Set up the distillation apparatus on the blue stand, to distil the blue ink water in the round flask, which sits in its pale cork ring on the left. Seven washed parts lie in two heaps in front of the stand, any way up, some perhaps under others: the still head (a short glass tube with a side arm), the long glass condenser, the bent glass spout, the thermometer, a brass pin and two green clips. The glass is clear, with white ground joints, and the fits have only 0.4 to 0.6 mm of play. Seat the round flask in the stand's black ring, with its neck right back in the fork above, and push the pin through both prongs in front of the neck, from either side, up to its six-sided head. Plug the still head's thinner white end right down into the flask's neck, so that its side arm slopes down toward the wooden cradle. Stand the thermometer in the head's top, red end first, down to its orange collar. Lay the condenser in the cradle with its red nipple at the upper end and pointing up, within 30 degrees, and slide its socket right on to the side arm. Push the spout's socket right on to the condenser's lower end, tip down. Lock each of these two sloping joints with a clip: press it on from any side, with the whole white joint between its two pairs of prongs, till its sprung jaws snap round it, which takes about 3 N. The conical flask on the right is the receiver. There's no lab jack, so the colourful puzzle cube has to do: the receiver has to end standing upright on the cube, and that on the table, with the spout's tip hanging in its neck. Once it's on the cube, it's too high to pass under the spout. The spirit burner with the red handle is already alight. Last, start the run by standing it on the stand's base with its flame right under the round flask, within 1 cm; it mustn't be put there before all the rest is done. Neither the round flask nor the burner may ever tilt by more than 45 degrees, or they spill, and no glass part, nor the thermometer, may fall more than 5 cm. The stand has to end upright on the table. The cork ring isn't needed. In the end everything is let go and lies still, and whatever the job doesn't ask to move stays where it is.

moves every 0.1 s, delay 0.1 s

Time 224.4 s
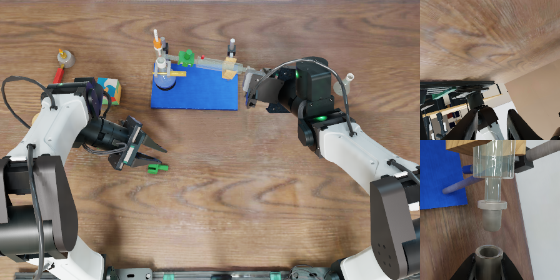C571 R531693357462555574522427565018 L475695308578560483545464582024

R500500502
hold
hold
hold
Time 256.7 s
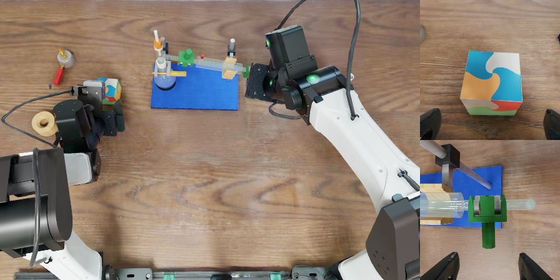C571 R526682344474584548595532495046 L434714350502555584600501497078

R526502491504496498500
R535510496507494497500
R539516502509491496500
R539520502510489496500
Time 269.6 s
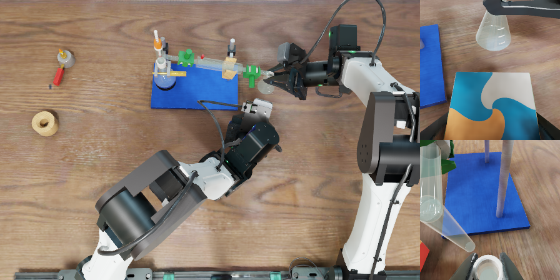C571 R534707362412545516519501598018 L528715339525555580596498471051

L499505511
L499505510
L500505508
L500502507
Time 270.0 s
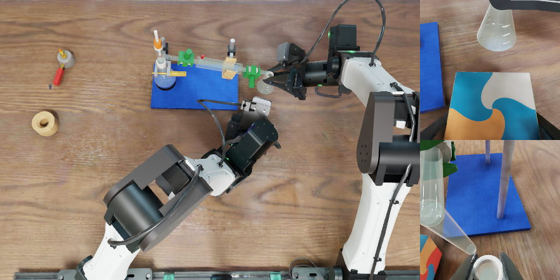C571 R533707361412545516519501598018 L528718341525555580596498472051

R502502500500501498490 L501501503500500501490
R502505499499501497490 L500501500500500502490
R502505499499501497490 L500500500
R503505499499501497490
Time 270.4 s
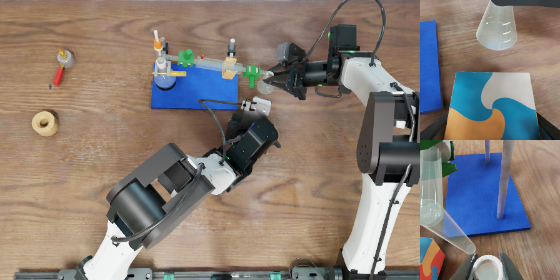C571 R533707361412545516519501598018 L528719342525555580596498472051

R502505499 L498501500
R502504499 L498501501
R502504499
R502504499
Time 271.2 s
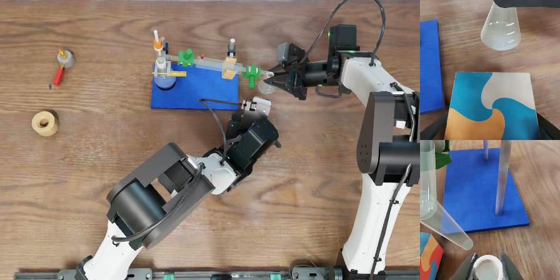C571 R534708362413547517520501598018 L528719342524555580596499472051

hold
hold
R500500497 L498502498500500501522
R500499496 L497504496499500501522
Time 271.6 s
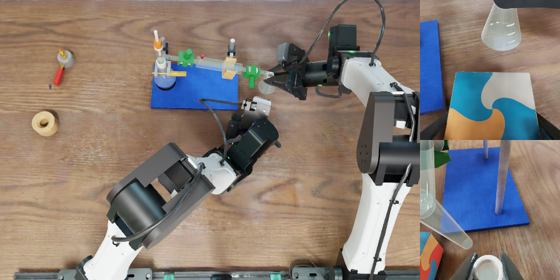C571 R534708362413547517520501598018 L528719342523555580596500472052

R500498495 L496506495499500502519
R500496496 L495509493
R500493497 L494510492
R498492498 L495510491
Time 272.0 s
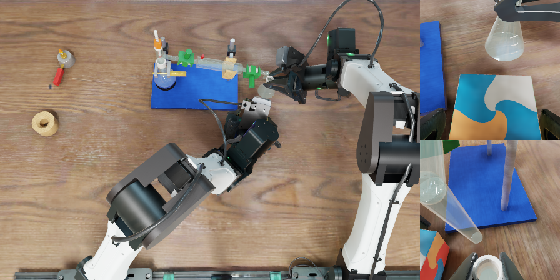C571 R534710360413547516520504598018 L527719342523555581596500473072

R496490498 L495510491
R494489498 L495511490498501502500
R493487499503501500490 L496511489498501502500
R492485500503501500490 L495512487
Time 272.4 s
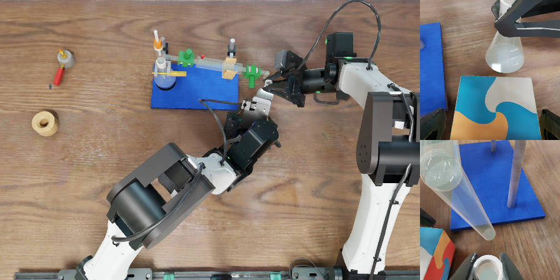C571 R533712358413548515520505598018 L527719342523555581596501473072

R493485500 L496511486500501501500
R494486500 L496509486502501500500
R494487500 L495511486
R495487501502501501490 L494512487501501502500
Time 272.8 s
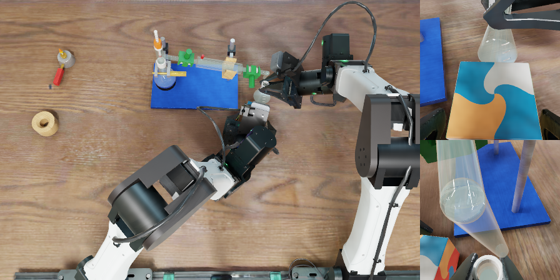C571 R531711357413548515520506598018 L527720340524553582596500472072

R496487502 L494511488
R498486503503501501490 L494511487501500502500
R499486503504500500490 L494510488
R499486503504500500490 L494511487501500501500
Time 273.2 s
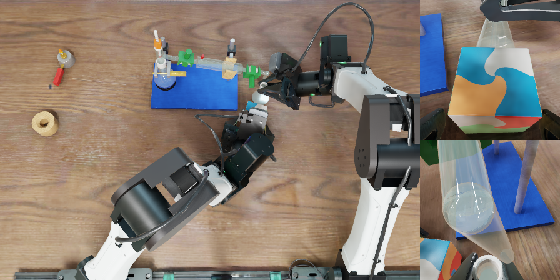C571 R530712356413548515521507598018 L526721338524550583596500472072

R499485503504500500490 L494510488502500501500
R499487503504500500490 L494510488
R499493502 L493511487501501502500
L493509488
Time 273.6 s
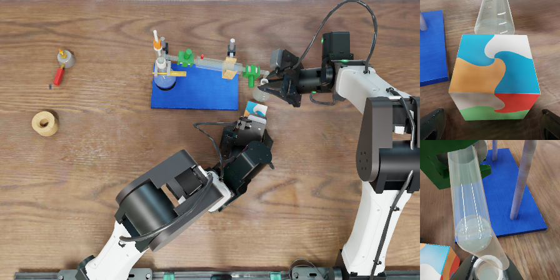C571 R530708357414548517521504598018 L525722335524547585596500472072

L493511488501501502500
L494510487501500502500
L495510487502500501500
L495509489
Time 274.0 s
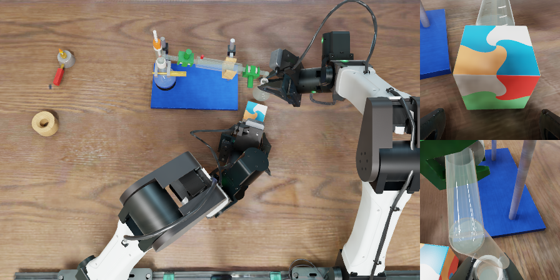C571 R530708357414548517521503598018 L525723333525544586596500472072

R499500502 L496507493
R499500503 L499503497500500501500
R499501505 L501500499
R499501506 L503499500500501499500
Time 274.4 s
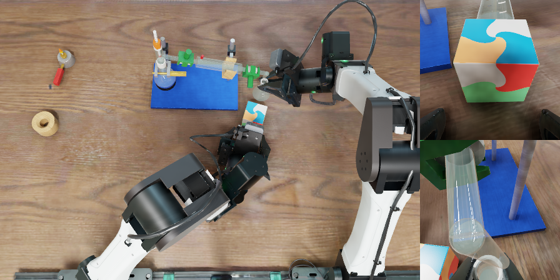C571 R530708357414548517521503598018 L524724332524543587596501473072

R499501506 L503499500
R499501506 L503499500
R499501506 L503498500
R499501506 L503499500
R499501506 L503499500
R499502505 L503499500
R499503502 L503499500
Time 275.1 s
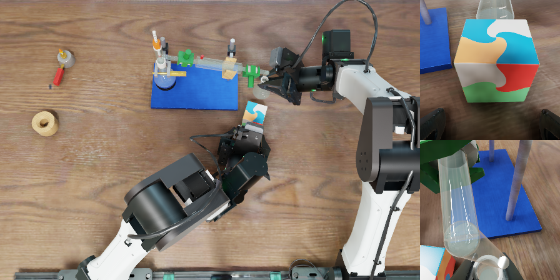C571 R530707359414548518521502598018 L524724332524543587596501473072

R499505500 L503499500
R499504499 L503499500
R499503498 L502499500
R499502498
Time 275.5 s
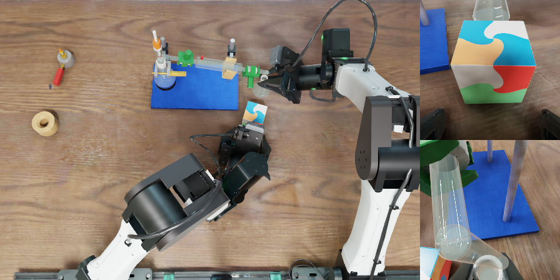C571 R530708359414547518521502598018 L525724332525543587596500472072

R500502498
R500502499
R500502499
hold
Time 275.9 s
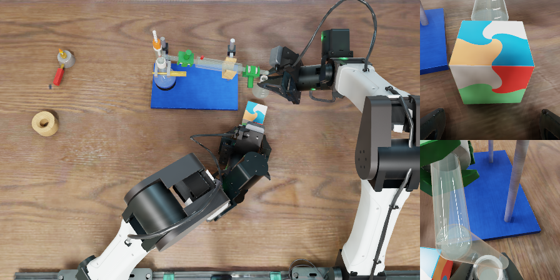C571 R530708359413547517521503598018 L525724332525543587596500472072

hold
hold
R500499501 L499500502500500500460
R500497502 L498500504500499500460
R500495502 L498500504500499500475
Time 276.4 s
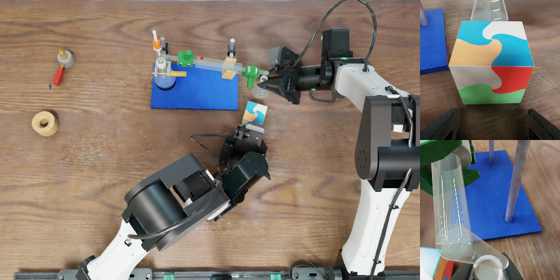C571 R530708359413547517521504598018 L525723333526543587596500472033

R500493502500500499490 L498500504500499501494
R500492502 L497501503
R500492503 L497502502
R500492503 L497503501
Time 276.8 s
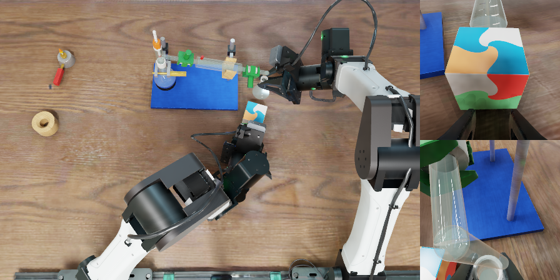C571 R530708359414548516521506598018 L526723333526542587596499472027

R500493502 L496503501
R499493502 L496503502
R499493502 L496503501
R500493502 L497502501
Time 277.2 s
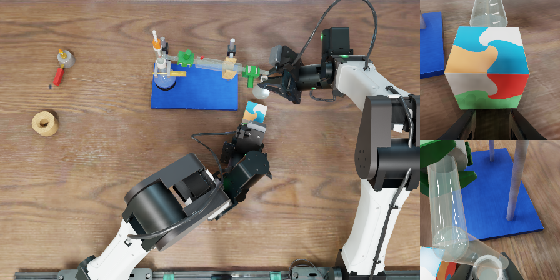C571 R530708359414548516521506598018 L526723333526543587596500472027

R500493502 L497502501
R499493502 L498501501
R499494502 L498501501
R500494501
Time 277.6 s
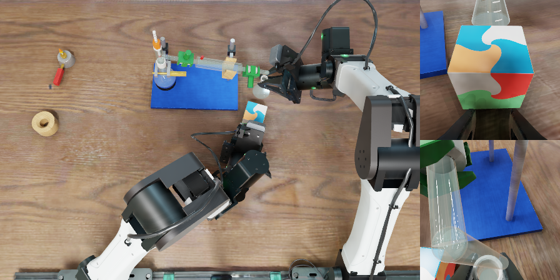C571 R530707359414548516521505598018 L525723333525543587596500472027

R500494501
R499495501
R499495501
R499495500
R500495500
R499496500
R500496500
R500496500
R500496500
R500496500
R500497500
R499498500
R499498499
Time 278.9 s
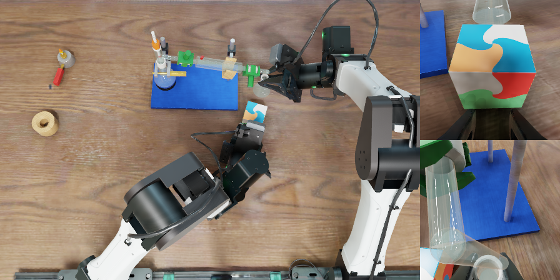C571 R530707359414549517521504598018 L525723333525543587596501472027

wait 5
R499503499
R499506498498500501490
R499509498
R499511498497500501490
R501513498497500500490
R503516498497500500490
R503516498497500500490
R503518500
R503520501498501500490
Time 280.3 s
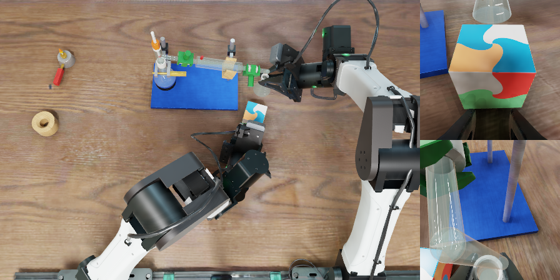C571 R530706360414549517521503598018 L525723333525543587596501472027

R502523502
R501526501496501500490
R500529498494500500490
R499529499493500500490
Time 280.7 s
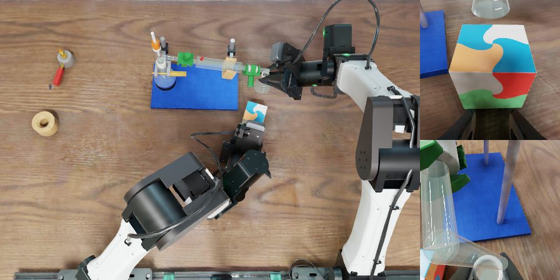C571 R530706361414548519521499598018 L525723333525543587596501472027

R498528500493500500490
R499524500493501500490
R499520498493501499490
R499520497493501499490
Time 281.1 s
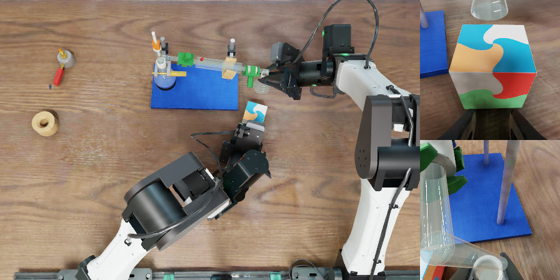C571 R530706361414547518521500598018 L525723333525543587596501472027

R499518498494501499490
R499515499495501499490
R499512500495501499490
R499510500496501499490
R499510500496501499490
R499511500496501499490
R499511500496501499490
R499511500496501499490
R499511500496501499490
R499510500496501499490
R499510500497500499490
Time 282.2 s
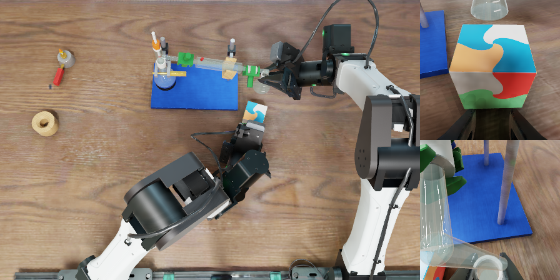C571 R530706361414547518521501598018 L525723333525543587596501472027

R499511500497500499490
R499511499
R500511498
R505510499
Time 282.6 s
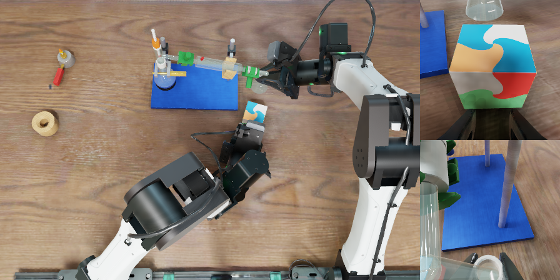C571 R528707361413547516520502598018 L525723333525543587596501472027

R507508500
R508507501499502498490
R507506501
R506505501
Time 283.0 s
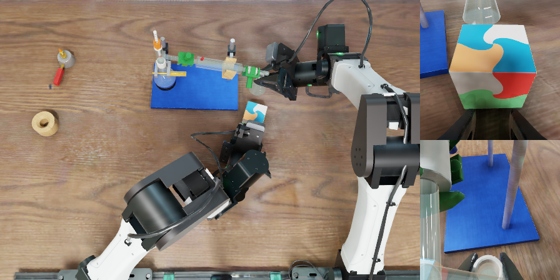C571 R528707361413547516519503598018 L525723333525543587596501472027

R506504501
R505504501
R504503501
R503502500
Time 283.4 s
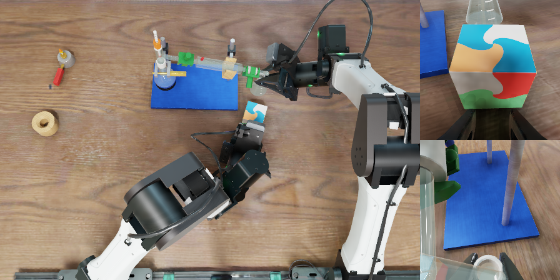C571 R529708361414548516520504598018 L525723333525543587596501472027

hold
hold
hold
hold
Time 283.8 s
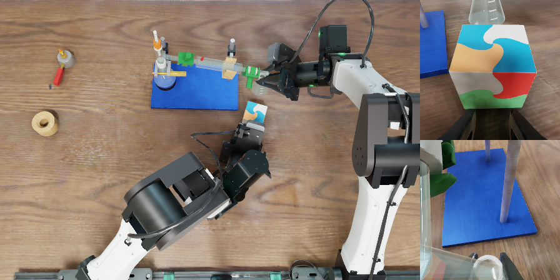C571 R529708361414548517520503598018 L525723333525543587596501472027

hold
R501499500
R503498502
R503497502
R503495505
R501493506
R500493506
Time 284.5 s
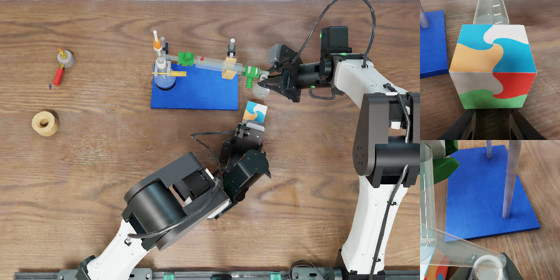C571 R530709361414549516521505598018 L525723333525543587596501472027

R500493506
R500493505
R500493505
R500494504
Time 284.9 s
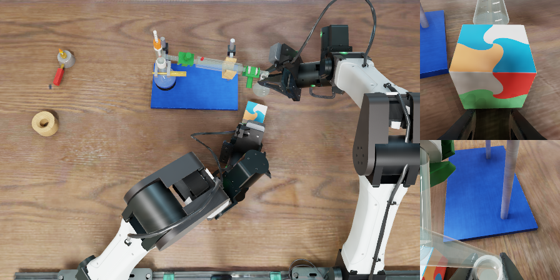C571 R530709361414549516521504598018 L525723333525543587596501472027

R500496502
R499498501
hold
hold
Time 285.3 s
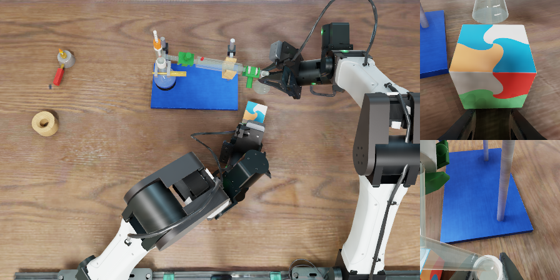C571 R530708362414549517521503598018 L525723333525543587596501472027

R499497500
R498496500
R498494500
R498493500
R497492500
R497491499
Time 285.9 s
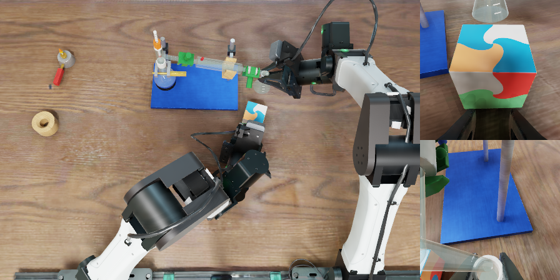C571 R530707362414549516521503598018 L525723333525543587596501472027

R498490499
R498489498
R497489499
R497488500
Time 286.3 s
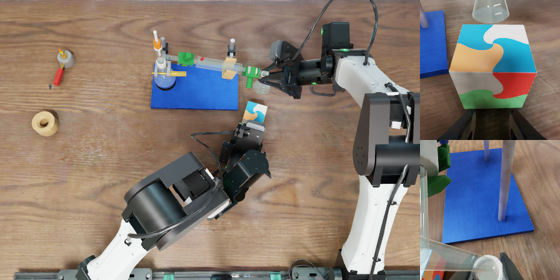C571 R530707362414549516521504598018 L525723333525543587596501472027

R497488500
R498488500
R498488500
R497488500
R498489500
R498489500
R498490500
R499492500
R500497500
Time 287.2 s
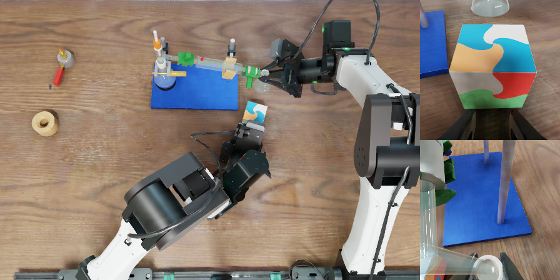C571 R530705362414548517521503598018 L525723333525543587596501472027

R500500499
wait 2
R500504497
R500506496498500500490
R500507495
R499507493
R499507491
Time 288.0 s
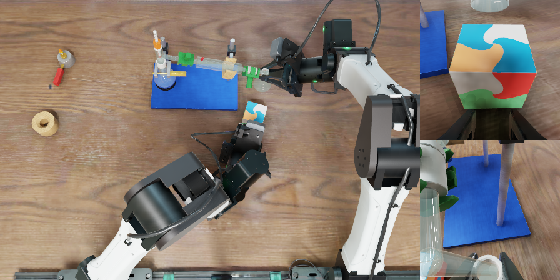C571 R530704362414548517521503598018 L525723333525543587596501472027

R499506489
R499504490
R498503490
R498503490
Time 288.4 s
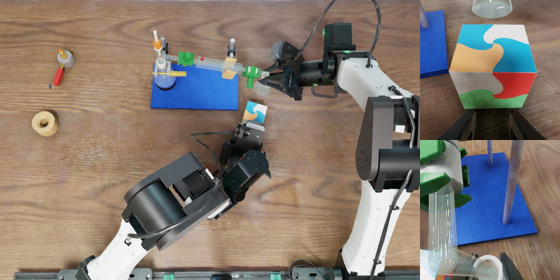C571 R530705359414548517521504598018 L525723333525543587596501472027

R497503489
R497503488
R497501489
R497500491
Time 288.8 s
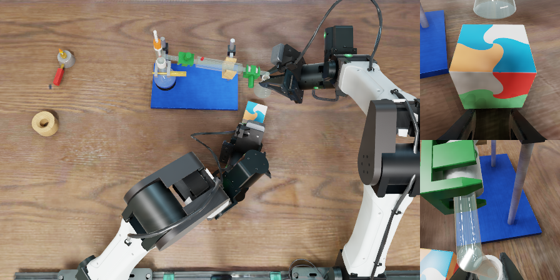C571 R530704357414548517521504598018 L525723333525543587596501472027

R497499493
R497498494
R497501494
R497501496
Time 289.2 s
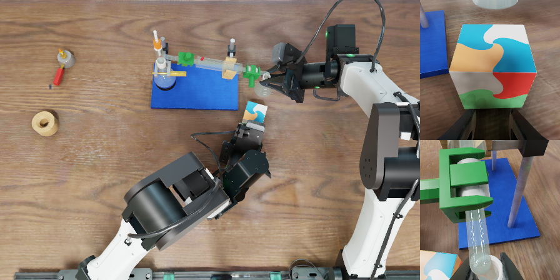C571 R530701357414548518521503598018 L525723333525543587596501472027

R497500498499499500490
R497500499
R497500500
R497500500
